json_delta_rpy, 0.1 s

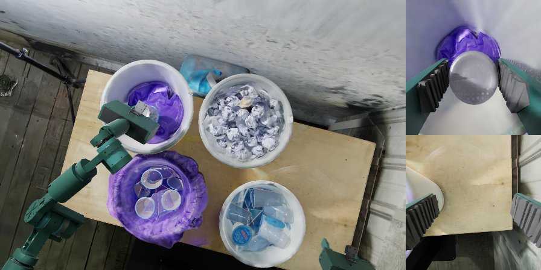R 446 -458 274, 28 0 -96, -4 -100 -1, 80. L 674 255 291, 34 -9 -94, -22 -98 2, 50. Camera 623 47 1384, 4 1 -100, 30 -96 0

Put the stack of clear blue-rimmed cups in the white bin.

{"left": {"position": {"x": 3.5, "y": -0.5, "z": -14.8}, "grip": 0.57}}
